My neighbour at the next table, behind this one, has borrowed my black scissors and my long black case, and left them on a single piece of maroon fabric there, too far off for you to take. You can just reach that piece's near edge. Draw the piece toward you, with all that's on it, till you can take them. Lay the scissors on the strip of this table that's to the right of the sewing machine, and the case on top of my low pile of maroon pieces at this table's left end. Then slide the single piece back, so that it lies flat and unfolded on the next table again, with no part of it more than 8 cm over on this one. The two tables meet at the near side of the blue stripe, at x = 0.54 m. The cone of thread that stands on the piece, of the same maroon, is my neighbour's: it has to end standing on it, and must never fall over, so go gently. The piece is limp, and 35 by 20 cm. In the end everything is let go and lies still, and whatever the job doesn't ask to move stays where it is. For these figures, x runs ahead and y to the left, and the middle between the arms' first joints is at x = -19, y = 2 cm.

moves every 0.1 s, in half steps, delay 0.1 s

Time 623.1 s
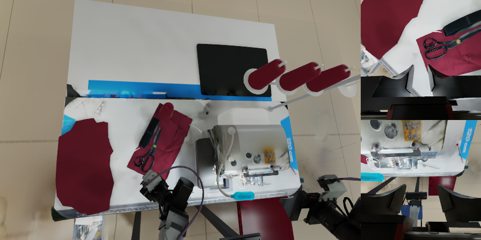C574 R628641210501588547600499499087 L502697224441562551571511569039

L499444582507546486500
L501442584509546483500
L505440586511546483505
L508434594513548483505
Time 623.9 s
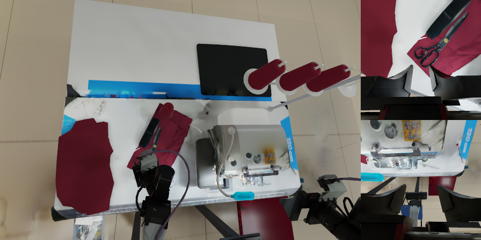C574 R628641210501588547600499499087 L499696237469576558594513533045

L514446605515546485506
L514444603515546485506
L512446601513548485507
L512448597511548487500
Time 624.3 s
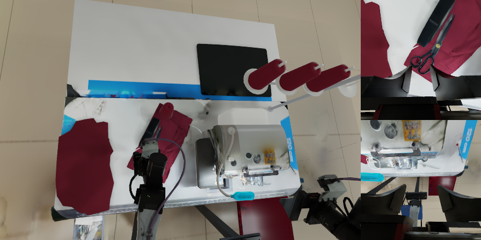C574 R628641210501588547600499499087 L500697247485580558599510512051

L509452590509548487505
L507454582507546488500
L507456578505546488505
L504454574505544490500
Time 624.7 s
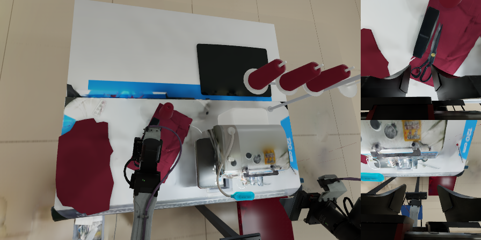C574 R628641210501588547600499499087 L501697257499583556599507491057

L503454558507534490500
L503454550507530490500
L501456546507528490500
L499454550509526489500
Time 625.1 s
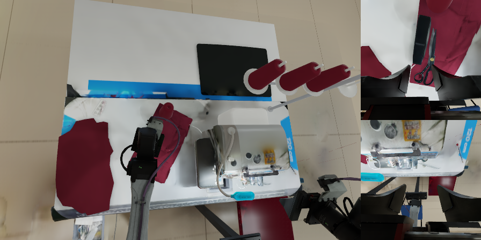C574 R628641210501588547600499499087 L502698263510585551597504475060

L495456546512522491500
L494456536512516491500
L494454536512514491505
L494452540513514491505
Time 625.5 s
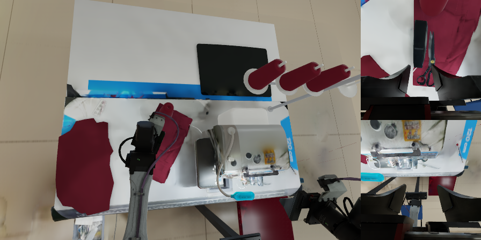C574 R628641210501588547600499499087 L502698266516587547594502465060

L493452547513514489500
L493454543513514489500
L492456537513510491500
L492456529513506491500
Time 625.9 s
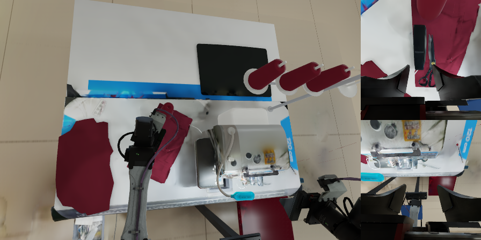C574 R628641210501588547600499499087 L502698269519587545592501460064

L492454527513504491500
L492452531515502491500
L492452531517502491500
L492452531517502491500
